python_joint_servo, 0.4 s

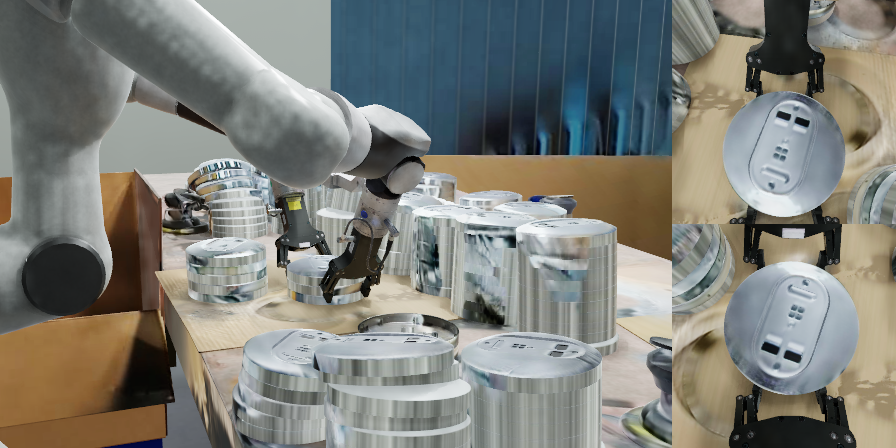R joints 50 25 -70 -68 6 24 58, 426 -5 28, -5 49 -87, 100 9 0, 62. L joints -51 45 77 -79 -20 21 -49, 413 140 29, 5 -50 -87, -100 -10 0, 63. Camera -79 -1098 385, 40 90 -20, 91 -40 0
right.servo_j([0.867, 0.433, -1.217, -1.194, 0.109, 0.412, 1.004])
right.gripper.move(0.062)
left.servo_j([-0.889, 0.791, 1.352, -1.384, -0.347, 0.359, -0.863])
left.gripper.move(0.063)

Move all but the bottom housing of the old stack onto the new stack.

right.servo_j([0.878, 0.431, -1.216, -1.212, 0.107, 0.433, 1.016])
right.gripper.move(0.048)
left.servo_j([-0.896, 0.793, 1.345, -1.405, -0.352, 0.388, -0.867])
left.gripper.move(0.048)
